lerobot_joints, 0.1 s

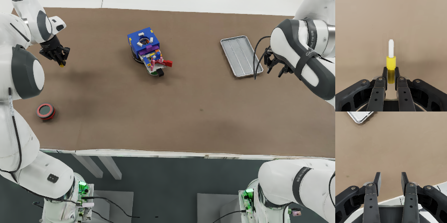R joints 1 -32 1 -139 1 108 25, 383 -384 248, 0 0 -100, -37 -93 0, 38. L joints -26 10 33 -124 -11 128 19, 526 490 65, -6 -7 -100, -1 -100 7, 15. Camera -181 9 1031, 44 0 -90, 3 -100 2
{"right_j1.pos": 1.2, "right_j2.pos": -31.8, "right_j3.pos": 0.6, "right_j4.pos": -139.2, "right_j5.pos": 0.5, "right_j6.pos": 107.8, "right_j7.pos": 24.8, "right_grip.pos": 43, "left_j1.pos": -25.5, "left_j2.pos": 9.5, "left_j3.pos": 32.5, "left_j4.pos": -124.3, "left_j5.pos": -11.4, "left_j6.pos": 128.1, "left_j7.pos": 18.5, "left_grip.pos": 17}

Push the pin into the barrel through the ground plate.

{"right_j1.pos": 1.2, "right_j2.pos": -31.8, "right_j3.pos": 0.6, "right_j4.pos": -139.3, "right_j5.pos": 0.5, "right_j6.pos": 107.8, "right_j7.pos": 24.8, "right_grip.pos": 44, "left_j1.pos": -26.0, "left_j2.pos": 12.3, "left_j3.pos": 30.3, "left_j4.pos": -119.9, "left_j5.pos": -11.1, "left_j6.pos": 123.9, "left_j7.pos": 23.3, "left_grip.pos": 0}
